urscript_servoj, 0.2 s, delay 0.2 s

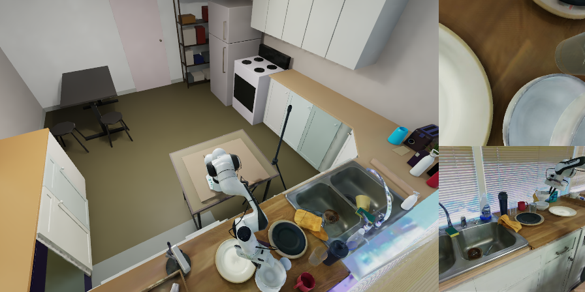R joints -33 32 22 -77 6 121 -98, 754 -159 167, 28 20 -94, 76 55 34, 7. Camera 973 -524 1436, -64 34 -69, 47 88 0
servoj([-0.5726, 0.5546, 0.3896, -1.3491, 0.1120, 2.1158, -1.7137])
rq_move(232)

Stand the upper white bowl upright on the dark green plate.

servoj([-0.5988, 0.4802, 0.4059, -1.3954, 0.1317, 2.0869, -1.7139])
rq_move(255)
